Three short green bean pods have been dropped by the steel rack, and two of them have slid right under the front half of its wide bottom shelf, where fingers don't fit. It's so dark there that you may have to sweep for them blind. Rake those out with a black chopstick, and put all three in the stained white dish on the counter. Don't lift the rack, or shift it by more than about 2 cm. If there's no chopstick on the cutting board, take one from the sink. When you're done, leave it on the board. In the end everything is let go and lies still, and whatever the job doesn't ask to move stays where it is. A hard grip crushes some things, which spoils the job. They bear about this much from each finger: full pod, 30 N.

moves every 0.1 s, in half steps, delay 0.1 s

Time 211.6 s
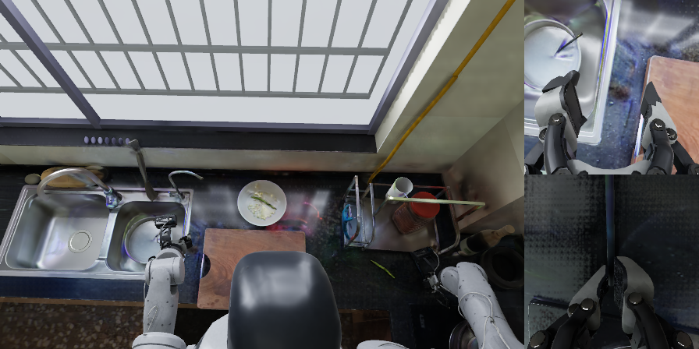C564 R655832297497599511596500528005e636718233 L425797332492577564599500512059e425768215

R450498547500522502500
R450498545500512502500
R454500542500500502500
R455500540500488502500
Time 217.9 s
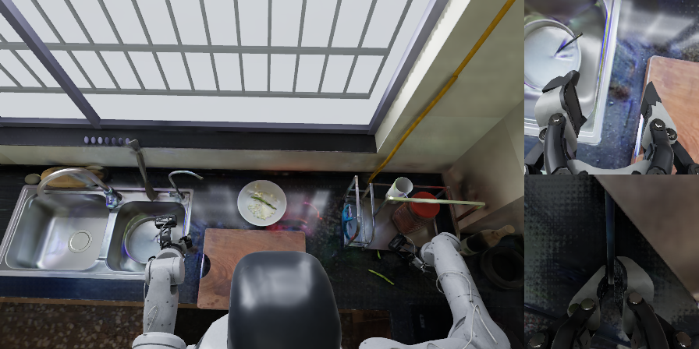C564 R645831312499600501570500571005e631729244 L425797332492577564599500512059e425768215

hold
R500502500496496496500
R500504500493496493500
R496504504495492494500
R498504502496490496500
R498502502496484498500
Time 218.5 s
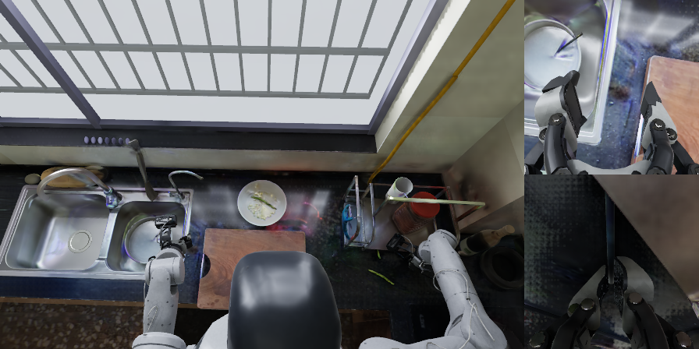C564 R645832312503600497567500574005e631731246 L425797332492577564599500512059e425768215

R500502502498480498500
R500502502500480500500
R500502500500480500500
R502500500500480500500
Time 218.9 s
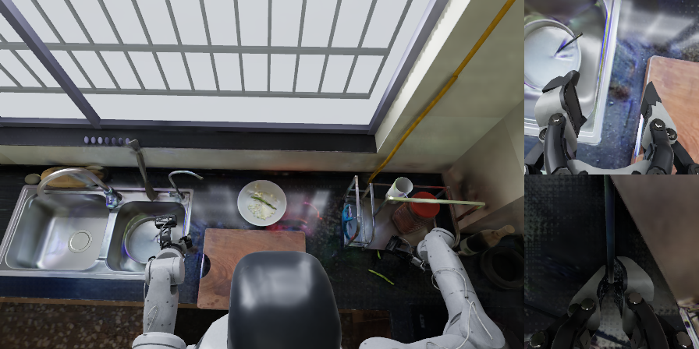C564 R646832313505600497556500583005e630731247 L425797332492577564599500512059e425768215

R502500498500480500500
R504500496500486498500e504484504
R505500492498490498500e506482503
R506498495
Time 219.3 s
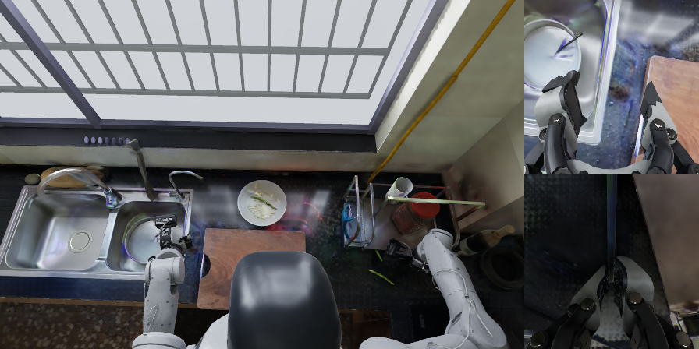C564 R646832312506600497545500589005e631730247 L425797332492577564599500512059e425768215

hold
hold
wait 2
R498500498500504502500
R498500498500508502500
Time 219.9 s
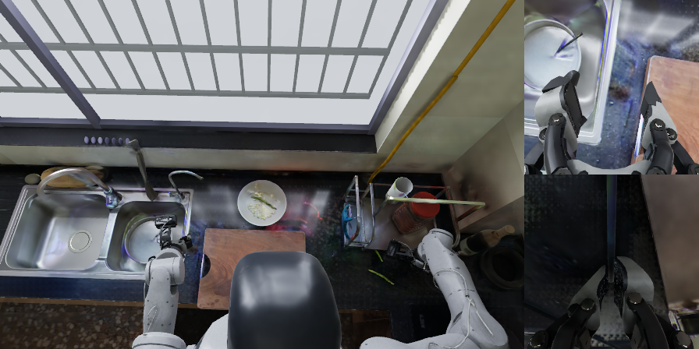C564 R647832312506600497544501590005e631729247 L425797332492577564599500512059e425768215

R494500501502516500500
R490500501502520500500
R482500498500522500500
R476500498498524498500
